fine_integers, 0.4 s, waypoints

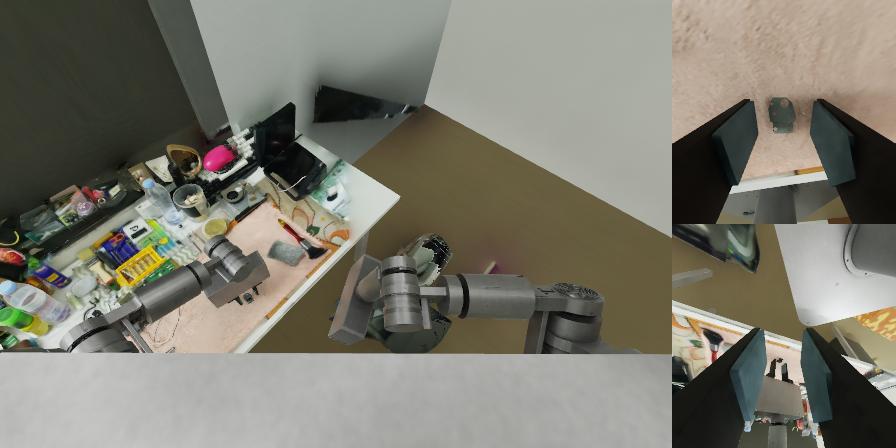R 305 -10 185, 9 29 -95, -95 31 1, 25. L 409 246 24, 3 1 -100, 59 -81 1, 41. Base. Camera 72 1 875, 56 0 -83, 0 -100 1
30519,-998,18467,-16965,23308,2758,2541,40938,24578,2394,-29840,-9702,-557,4076,0,0,0

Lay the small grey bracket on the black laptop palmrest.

30510,-994,18468,-16938,23319,2765,2628,40853,24303,2016,-29880,-9797,-474,4032,-3,3,2
